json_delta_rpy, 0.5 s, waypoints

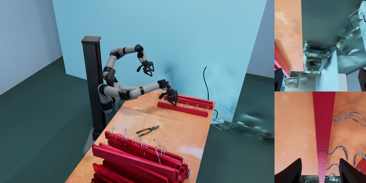R 589 -161 72, 44 -12 -89, 23 97 -1, 44. L 380 178 141, 58 -7 -81, 12 99 0, 89. Base. Camera 454 -1728 1239, -9 82 -56, 99 11 0

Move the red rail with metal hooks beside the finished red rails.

{"right": {"position": {"x": -13.7, "y": 3.4, "z": 24.8}, "rotation": {"roll": -1.0, "pitch": -3.4, "yaw": 0.0}, "grip": 0.51}, "left": {"position": {"x": -0.1, "y": 0.0, "z": 0.1}}, "base": {"forward": -0.1, "left": 0.0, "turn_left": 0.0}}
